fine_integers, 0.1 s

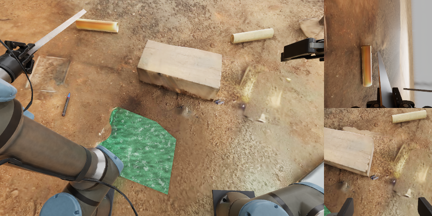R 378 -329 500, 48 1 -88, 3 -100 0, 88. L 556 522 329, 95 -3 -32, 32 -8 94, 16. Camera 82 -8 834, 42 3 -91, 3 -100 -2
37786,-32870,49984,-30376,-470,-7814,8754,55554,52237,32936,15281,13739,10554,1552

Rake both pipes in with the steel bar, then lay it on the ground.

37788,-32871,49987,-30377,-470,-7815,8760,61401,57641,32051,15240,14530,10826,33
